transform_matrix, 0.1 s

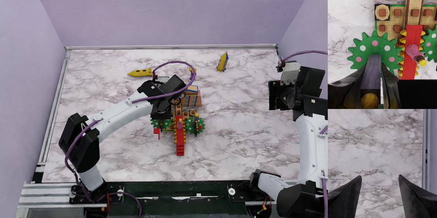R 280 -375 224, 70 -12 -70, 1 -99 17, 56. L 269 53 132, 46 -1 -89, -1 -100 1, 18. Camera -166 52 944, 50 -1 -87, -1 -100 0
right matrix: 0.714 0.009 0.701 0.280 0.127 -0.985 -0.117 -0.375 0.689 0.172 -0.704 0.224; gripper: 0.056
left matrix: 0.889 -0.006 0.457 0.269 0.000 -1.000 -0.014 0.053 0.457 0.013 -0.889 0.132; gripper: 0.018

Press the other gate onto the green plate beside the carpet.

right matrix: 0.713 0.009 0.701 0.280 0.127 -0.985 -0.116 -0.375 0.690 0.172 -0.704 0.224
left matrix: 0.873 0.010 0.488 0.277 0.007 -1.000 0.009 0.050 0.488 -0.005 -0.873 0.123; gripper: 0.000
